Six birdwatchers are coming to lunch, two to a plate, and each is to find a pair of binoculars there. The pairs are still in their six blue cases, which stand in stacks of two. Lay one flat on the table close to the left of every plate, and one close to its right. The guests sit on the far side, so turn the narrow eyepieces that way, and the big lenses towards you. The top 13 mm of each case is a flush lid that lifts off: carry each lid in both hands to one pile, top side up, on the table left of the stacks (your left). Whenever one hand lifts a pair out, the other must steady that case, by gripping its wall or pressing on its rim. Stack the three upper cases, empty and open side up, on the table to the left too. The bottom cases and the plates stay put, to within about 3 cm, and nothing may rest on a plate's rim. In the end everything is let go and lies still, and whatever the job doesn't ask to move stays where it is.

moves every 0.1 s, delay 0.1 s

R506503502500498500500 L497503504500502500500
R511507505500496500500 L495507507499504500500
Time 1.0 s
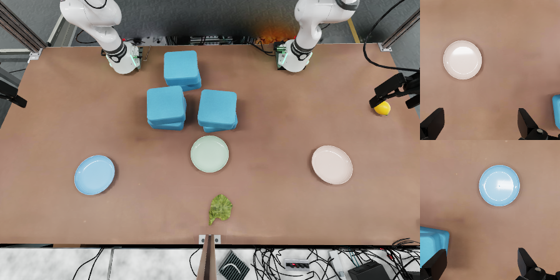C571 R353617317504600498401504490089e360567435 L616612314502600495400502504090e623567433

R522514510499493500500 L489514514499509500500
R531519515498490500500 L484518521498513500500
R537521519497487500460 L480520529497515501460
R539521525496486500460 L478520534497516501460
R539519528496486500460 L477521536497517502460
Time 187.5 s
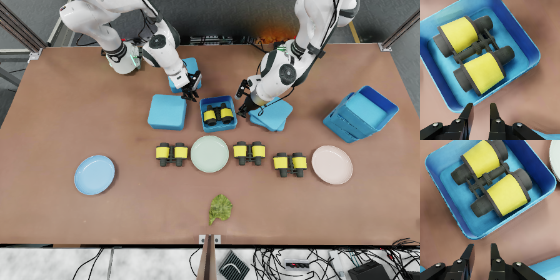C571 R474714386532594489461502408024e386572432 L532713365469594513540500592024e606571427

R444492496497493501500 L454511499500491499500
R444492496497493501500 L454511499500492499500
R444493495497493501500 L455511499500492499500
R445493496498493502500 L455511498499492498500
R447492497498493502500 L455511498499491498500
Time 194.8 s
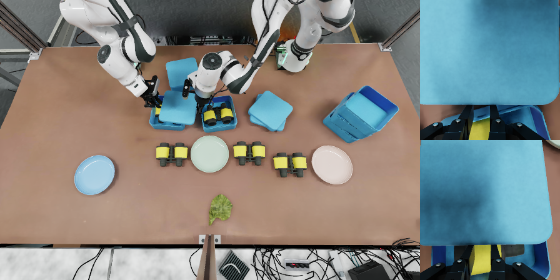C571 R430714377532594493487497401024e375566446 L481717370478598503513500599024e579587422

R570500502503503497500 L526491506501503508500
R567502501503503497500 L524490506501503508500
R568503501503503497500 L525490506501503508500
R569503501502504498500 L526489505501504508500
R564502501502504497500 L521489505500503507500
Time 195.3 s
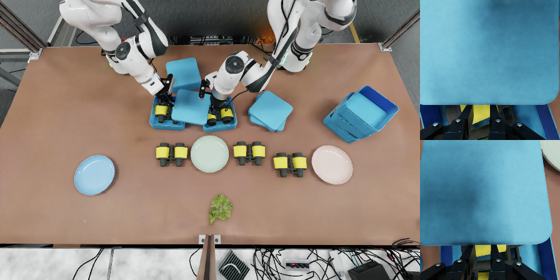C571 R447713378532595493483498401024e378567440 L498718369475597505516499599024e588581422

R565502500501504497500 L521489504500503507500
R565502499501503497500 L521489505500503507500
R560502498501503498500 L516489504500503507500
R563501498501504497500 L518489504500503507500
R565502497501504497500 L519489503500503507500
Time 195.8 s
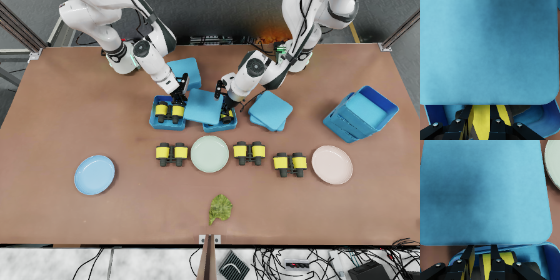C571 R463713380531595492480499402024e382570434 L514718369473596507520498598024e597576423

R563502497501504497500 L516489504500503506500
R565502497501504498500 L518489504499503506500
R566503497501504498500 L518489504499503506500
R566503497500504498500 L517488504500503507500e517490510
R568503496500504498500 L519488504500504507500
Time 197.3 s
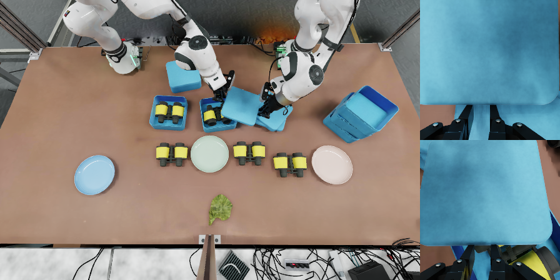C571 R515711382531595491469501405024e407585428 L563719367469594511530499595024e614568431

R566507492497503499500 L515487503501504507500
R567507491497503499500 L516487503501504507500
R568507490497504499500 L517488503501503507500
R566507490497504498500 L515488503501503507500
R565507490497503498500 L514488503501503507500
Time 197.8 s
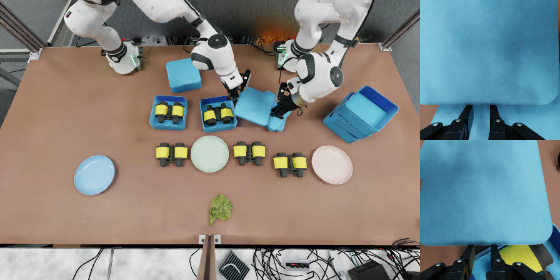C571 R532711383531595491466502406024e416593428 L580719366468594512533499594024e617567434

R563507490496503498500 L513488503502504507500
R561507490496503498500 L512488503502504507500
R560507490496503498500 L512488503502504507500
R557508491496503498500 L511490503502504506500
R554509492496504497500 L509491503502504506500
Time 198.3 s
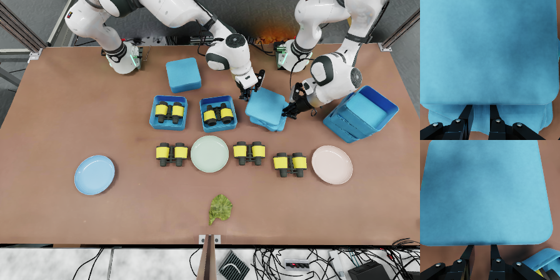C571 R547710384530595491465503406024e424603428 L595719366465593513534500594024e621566435

R546512493495504497500 L504494503501504505500
R538515493495503497500 L500497503501504505500
R528519494495503498500 L492502503502504505500
R521521494495503498500 L486507503502504505500
R517523493495502498500 L482512502502504505500
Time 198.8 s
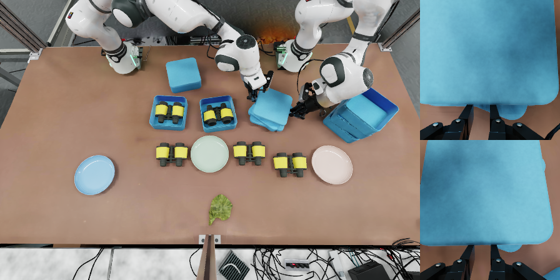C571 R556713384530595491464503407024e430613428 L603720366464592513535501594024e623566434

R515523492495502498500 L481517502503503505500
R512521491495502497500 L485518498502503504500
R508520491495502497500 L488517494502502505500
R502517493495503497500 L494512490501502505500
R494514496495502497500 L499507486501502505500
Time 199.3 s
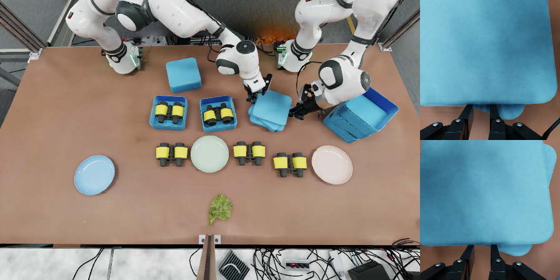C571 R556720386530595491464503407024e431616428 L604723367464592514536499593024e624567431

R487508499495502499500 L503502486501502505500
R480502503496502500500 L508498485501502504500
R476485504497502502500 L509484484501502504500
R475469505497502503500 L510471484500501503500
R477472504498502503500 L506473485
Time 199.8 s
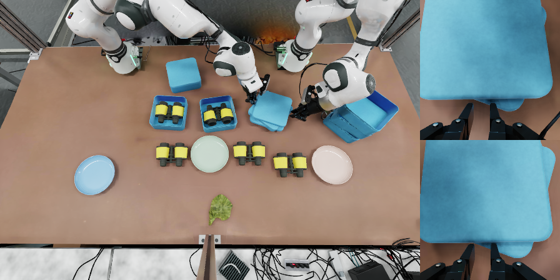C571 R556720386534593489464503407024e430614428 L607722366462591516537499593024e625568430

R478482503498502503500 L503478488
R479497502498503504500 L500485491
R481507502499503505500 L498490493
R483510500499502504500 L498494494
R485508500498502504500 L499494494
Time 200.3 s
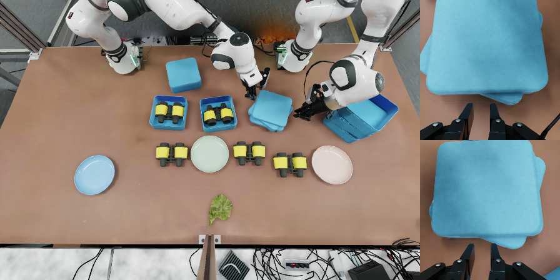C571 R554712387535593489463502407024e427607429 L609718364461591516538500593024e625567433

R488505499498502503500 L499494494
R492501500 L499495494
R496498500 L499497496
R499497500 L499499498
R500498500
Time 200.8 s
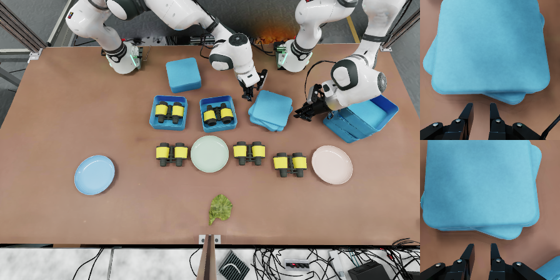C571 R550715386531594487462500408024e427606429 L608716363461591516537500593024e625567433

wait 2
R502501500
R502501500
R502501500
R502501500
R502501500
R502501500
R502501499
R502501499
R496501501501501500500 L494499501500502500500
R490500503501502500500 L488497501
R478500506501504500500 L475492502500505499500
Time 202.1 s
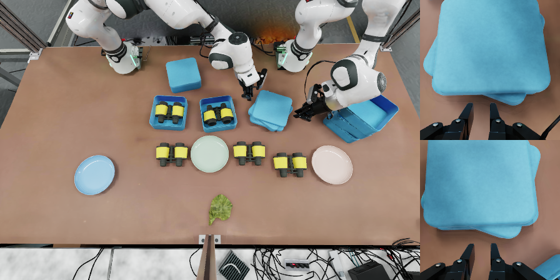C571 R550714387531594486461499408024e426605430 L608716363461591516538500593024e625567433

R467498509501506501500 L465488502499507499500
R457495513501508501500 L457486502499508498500
R452492516501508502500 L454485503498508498500
R449491518500508502500 L454488504498509498500
R448491519500508502500 L455491505498509499500
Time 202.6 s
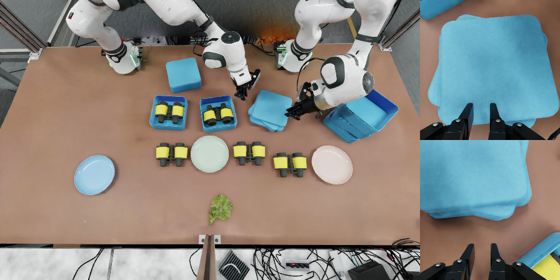C571 R541715389529594485453500411024e423599432 L594713364464591519546500589024e622566435

R449491519500508501500 L455494505498508499500
R450492520501508501500 L455496504498508498500
R450492519501508501500 L455497503498508498500
R451492519501508501500 L455498502498508498500
R452491519501508501500 L454499501498508499500
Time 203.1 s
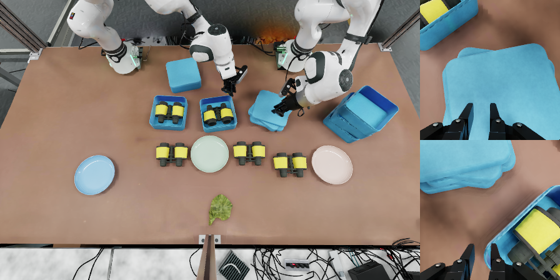C571 R525715395526595482444500417024e416588438 L577711367467592523555499583024e618566437

R453491519501508501500 L454500501498508499500
R454491520501508501500 L453502501498508499500
R455491521501508500500 L452504501498508499500
R456491522500507500500 L451506501498508499500
R456490523500507500500 L450507502498508500500
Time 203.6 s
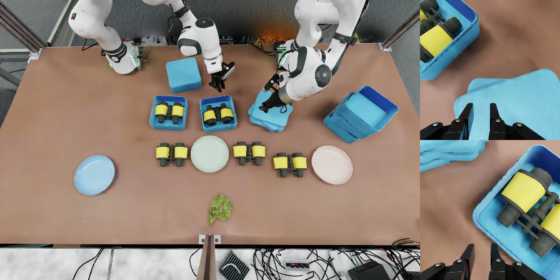C571 R510714401522596481435499424024e408580443 L561709370472593524564499577024e615566437

R457490524501507500500 L450507503499508500500
R458489524501508500500 L450506503499508500500
R459489524501508500500 L449506503499508500500
R459489524501508500500 L448505503499508501500
R460489525501508499500 L447505504499508501500
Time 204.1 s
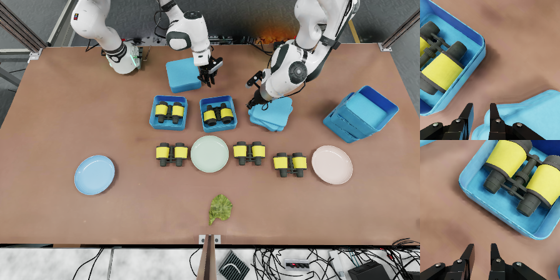C571 R496714409518596479427498431024e400574447 L545708374477594525572499569024e611568434

R461489526501507499500 L447505505499508501500
R462489527502507499500 L447505506499508501500
R464488528502507499500 L447505507499508501500
R465488528502508499500 L447505508499508501500
R466487528501508500500 L447505509499508501500
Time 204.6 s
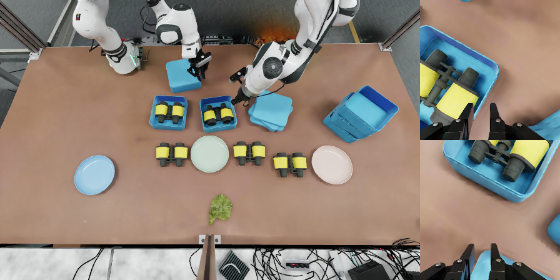C571 R482713419516596478421499439024e391570450 L528708379481595526579499561024e606570430

R466487529501508500500 L447505510500508502500
R466487529501508500500 L446505511500508502500
R466487530501508500500 L447504511500508502500
R467487530501508501500 L447504512500508501500
R468486531500508501500 L447503513501508501500
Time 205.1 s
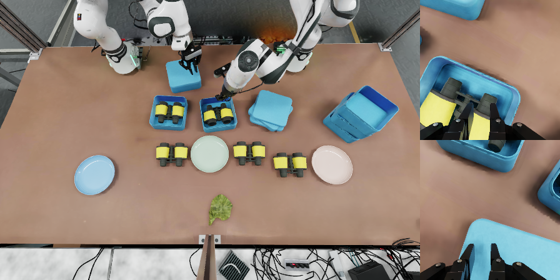C571 R471712430513597479414500448024e381566452 L512708384485596525585500552024e600574426

R470486532500508501500 L447503515501508501500
R472486533500508500500 L447503516502508501500
R474486533500507500500 L448503516502508501500
R475486533500507500500 L448503517502508501500
R476486534500508500500 L448503517501508501500
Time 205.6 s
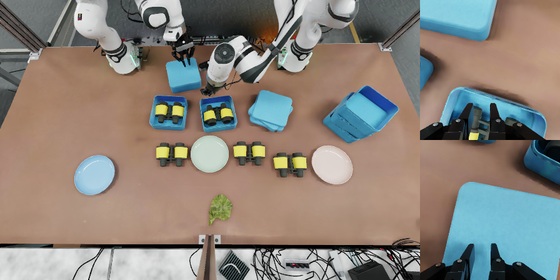C571 R461711443510597479410500457024e372564454 L495707391488596525590500543024e593578422

R477486535500508500500 L448503517501508501500
R477487536501509500500 L449503517501508501500
R478487537501509500500 L449503517502508501500
R480487535502509500500 L452504516502507500500
R485488527501507500500 L462504510502505501500
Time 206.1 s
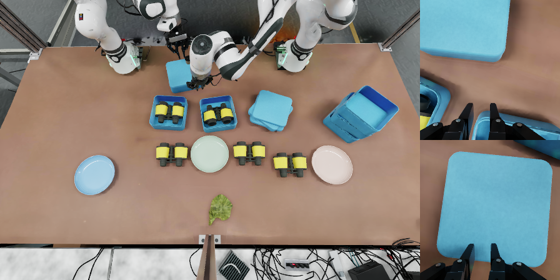C571 R453710456507597478406499466024e365564456 L480706399492597524595500533024e585584421

R488488523501506500500 L466505508502504501500
R490489519501505500500 L471504506501504501500
R491490519501505500500 L474504505501504500500
R492490517501504500500 L476503505501503500500
R493490515501504500500 L478503504502502501500
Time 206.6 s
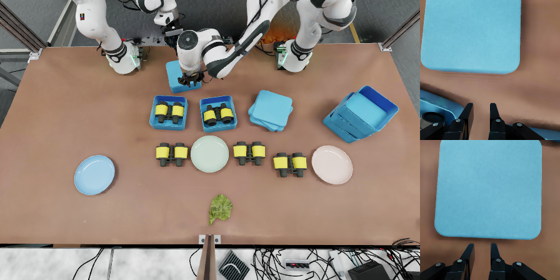C571 R450709464505598478404499472024e362564457 L470706403494597524596500527024e579589420

R495490511 L483504501
R495490509 L486504500502501501500
R495490509 L487504500
R495490511501502500500 L485504501501502501500
R494490512501503500500 L484503502
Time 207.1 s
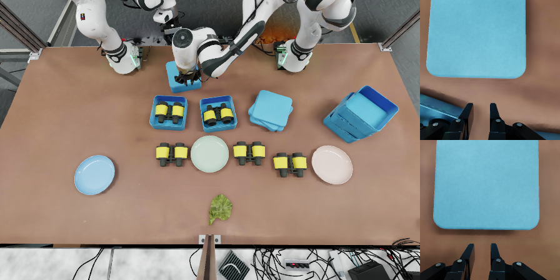C571 R449709467505598479403499475024e361564458 L467706405494597524597500525024e577591420

R495490511 L484504502
R496490508 L487504501
R497490506 L490504499
R498490504 L492505497
R498490504 L493504497
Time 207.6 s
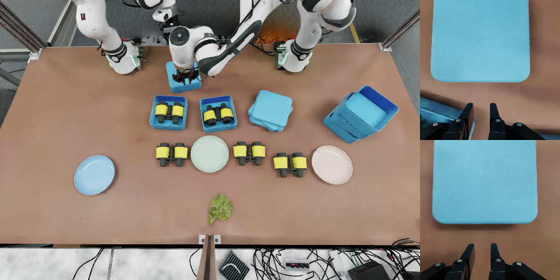C571 R448709469504598479403499476024e360564458 L464706406494597524597500523024e575592420

R498491503 L493504497
R499493502 L493504498
R499497500 L493504498
L495503499
R499502499 L497502500
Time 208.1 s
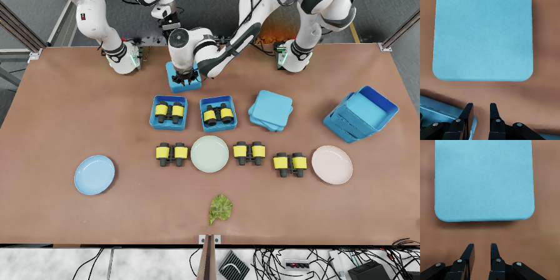C571 R447706470505598479402500478024e357564458 L463707405494597524597500524024e575593419

R500502499 L498500501
R501502499 L500498502
R502501499 L501497502
R502501499 L501497501
R502501499 L502498500
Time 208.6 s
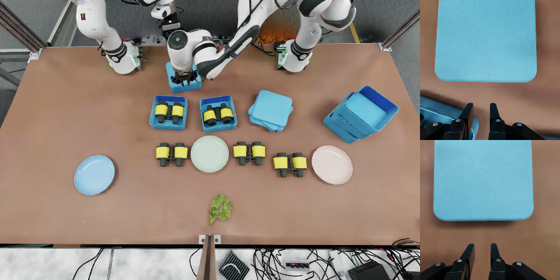C571 R447706470504598479403499477024e357564458 L462708406494597525597500524024e574594419

R502501499 L503499499
R502501499 L503499499
R502501499 L503499499
R502501500 L503499500
R502501500 L502499500
R502501501 L502499501
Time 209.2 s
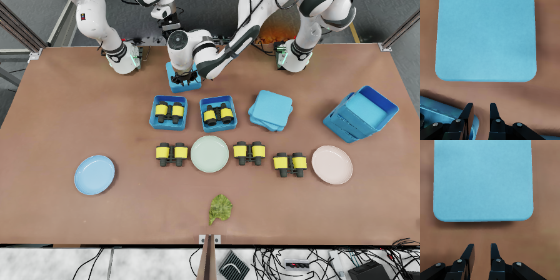C571 R447706470504598479403499477024e357564458 L462707405493597525597500524024e574594419

R502501501 L502499501
R502501501 L502500501
R502507501 L502505501
R502513501 L502511501
R502524501 L501522500500501500500
R501535501 L499532499
R500543500 L496539498
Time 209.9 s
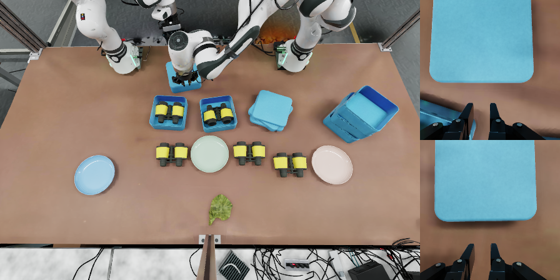C571 R448708470505598481403501477024e359564458 L464709406495597525597499523024e574595418

R499544501 L494542497
R499537503 L493537497
R500531501499502501500 L492531500
R504523499 L491525502
R506517499 L491519502
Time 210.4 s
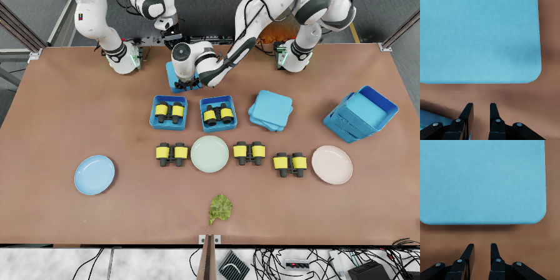C571 R447720469504598480403499477024e373564460 L464721407495596527597499522024e572599416

R506512497 L491513504
R505509496 L491510505
R505507494 L491509507
R505506494 L491508506
R505506494 L492508507
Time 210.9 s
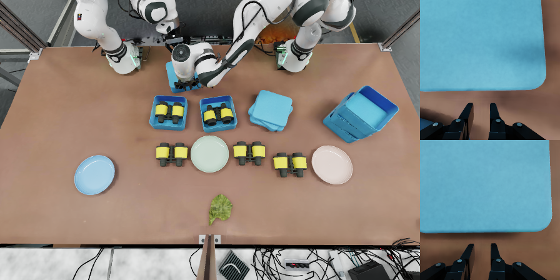C571 R448723467504598480403499477024e378565459 L463723409495596527598499521024e571600416

R505506493 L492508507
R504506495 L493508504498498500500
R503506497 L493508502498497500500
R503506500 L494508499498497500500
R503506501 L494508498498497500500
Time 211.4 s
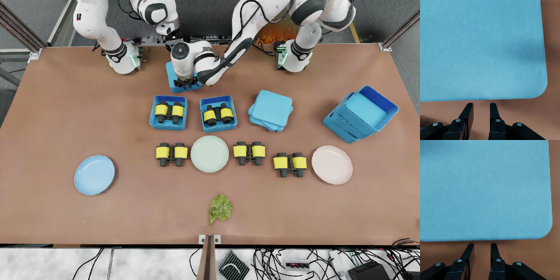C571 R448723465504598480402500478024e378565459 L463723412495596527598500520024e570600417

R502505501 L494508498498497500500
R502504501 L494508498498497500500
R501502501 L495507499498497500500
L495505499
L496503499
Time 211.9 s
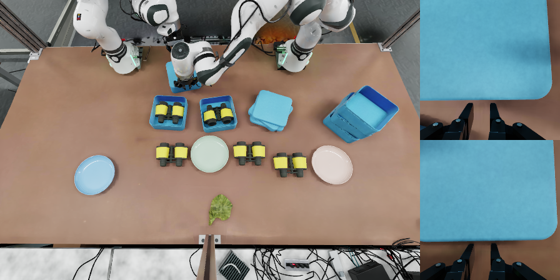C571 R449724465504598480403499478024e381566459 L462724412494597525598500522024e569601417

L497500498
L498499498
L499499498
hold
hold
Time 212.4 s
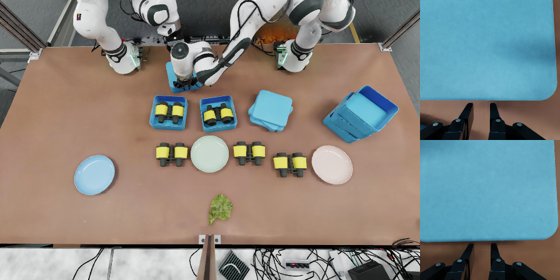C571 R449724465504598480402499478024e381566459 L461725411494597525597500523024e568601418

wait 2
R500498496 L500499505
R501497492 L499499510
R501497491 L497499515
R501497491 L497499518
R501497493 L497499518
R500498492 L497499519
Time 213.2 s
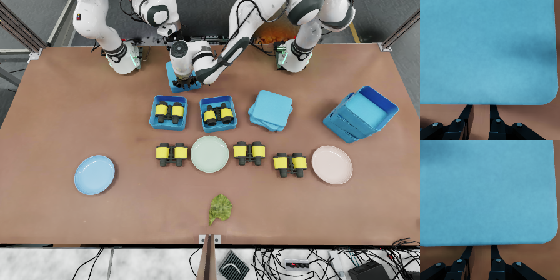C571 R450724464504598480402500479024e381566459 L461725413494597524597500523024e568601418

R500498491 L497499519
R500498491 L497499520
R500492490 L496493522
R500487490 L496488524
R500476489 L496477524
R500465489 L497466524
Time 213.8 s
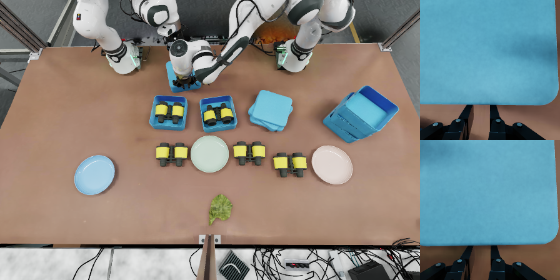C571 R450724464504598480402500479024e380566459 L460725413495597523597500523024e568601419

R503460486 L502461523
R505457483497497499500 L508459523503499500500
R514464476497495500500 L523467519505497500500
R522472470497494500500 L538476516506495500500
R523481469498495501500 L542484517507494500500
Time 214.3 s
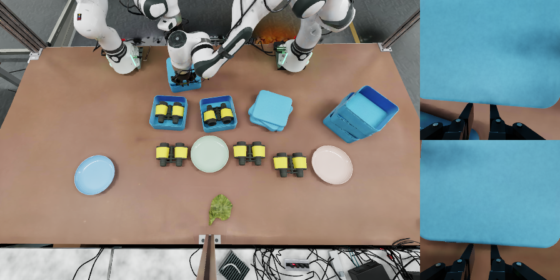C571 R454715463507598480403502476024e372564459 L461716411494598521597501523024e571596420

R528487465498495502500 L547489515507494501500
R532492463498495503500 L547491513507494502500
R534496463498494503500 L546491512507495503500
R538500462498494504500 L547491511507495503500
R541503462498493504500 L548490510506495503500
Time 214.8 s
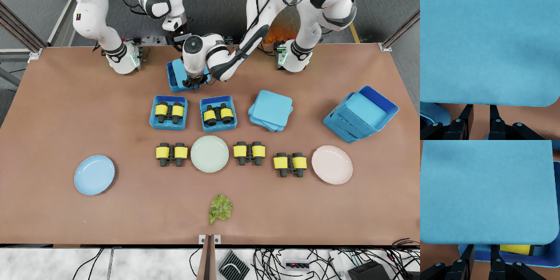C571 R463710455510597479404504471024e373564458 L477715405494597523595499531024e580588420

R542504462497493504500 L546490510505495503500
R543504462497493503500 L546489509505495504500
R544504462497493503500 L546489509505495504500
R543503461497493503500 L545490509505494503500
R545503460497493502500 L546491508504494503500
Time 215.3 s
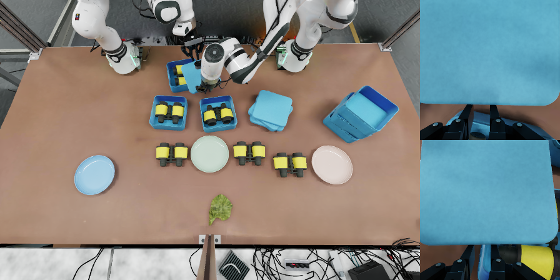C571 R476710447511597478406503465024e382566456 L493715398491596526593499537024e590581420

R545502459497492502500 L546491507504494503500
R544503460497492502500 L544492508504495503500
R546502460497492502500 L545492508504495503500
R547502460497493502500 L545492508504494503500
R546503461498493502500 L543492508503494503500
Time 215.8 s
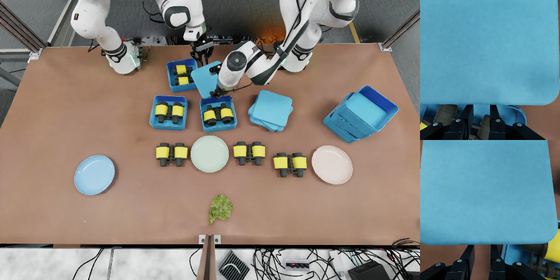C571 R489710438513597477409502458024e391569453 L510715391488595527590499544024e598576423

R547503460498493502500 L543493508503494503500
R548503460498493502500 L543493508503494503500
R547503462498494502500 L541493510503494503500
R549502462499494501500 L542494510503494503500
R550502462499494501500 L543495510503494502500
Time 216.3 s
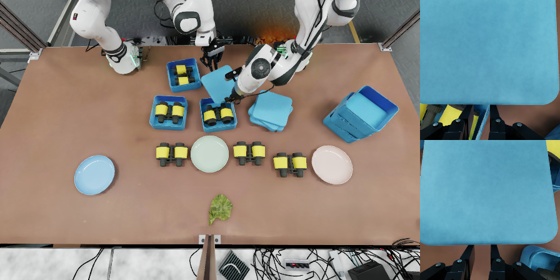C571 R502710429515596476413501451024e400574450 L527714384484595528586500550024e605572426

R549502462499494501500 L541495510504495502500
R551502461499494501500 L541495510504495502500
R551502462500493501500 L541495511504494503500
R551502464500493501500 L540494513505494503500
R552502464500493500500 L541494513505494503500
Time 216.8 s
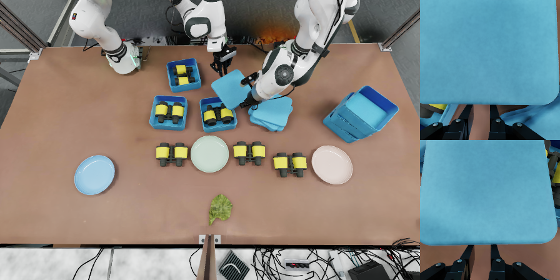C571 R516709420517595475417500445024e408579447 L543715376481594527582501557024e610570428

R553503464500494500500 L541493513505495502500
R552503466500494500500 L538493514505495502500
R551504466500494500500 L536493515505495503500
R551504467501494500500 L536493516506495503500
R552504467501493500500 L536494516506495504500
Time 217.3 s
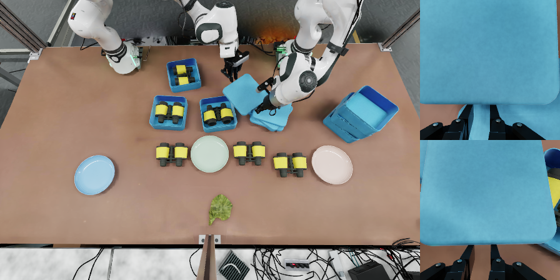C571 R529709411519595474421499439024e415586442 L560715370479594526578501562024e614569430

R553504466501493499500 L536494515506495504500
R553505466501493499500 L535494515505494504500
R553505467501493499500 L534493516505494504500
R552505469501494499500 L532493516505495505500
R552505470501494499500 L530493517506495505500
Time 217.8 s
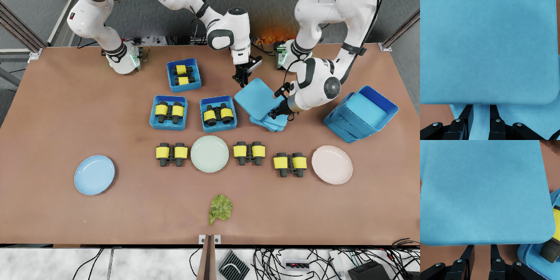C571 R543708402521594474426498433024e423596437 L577715363476594525573500568024e618568429

R550505472501494498500 L528493517506496505500
R549505472501494498500 L525493517506496505500
R546506474501494498500 L521493517505497505500
R543505476502495498500 L519493516505498505500
R537508482502495498500 L512496518506499505500
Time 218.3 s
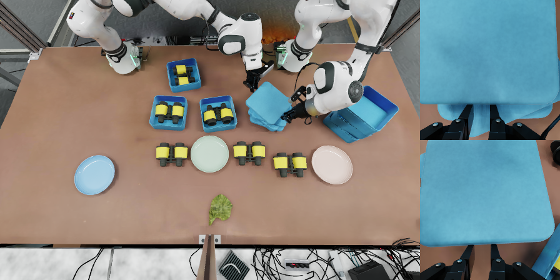C571 R556708394522594474430497429024e429607434 L593715359473593524567501574024e621568429

R531511486502496498500 L506500520506500505500
R523516491502497497500 L497507523506502504500
R516520495502497497500 L490514526506502504500
R513521496502498497500 L487519526506503504500
R513520496502498497500 L487523524505503504500
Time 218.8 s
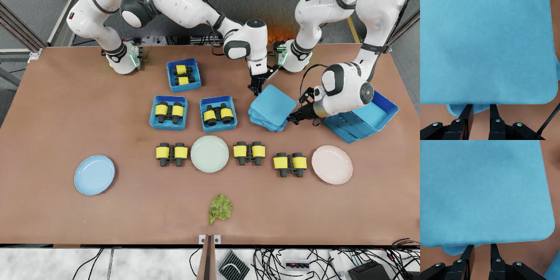C571 R560713392522594475431497428024e433616433 L599716358471593524565501576024e623569428

R512517498501498497500 L490521519505503504500
R510516500501498497500 L494518514504503504500
R505512504501498497500 L499511508504502504500
R500510509501498497500 L504508504503502503500
R494504513 L508504501503502503500
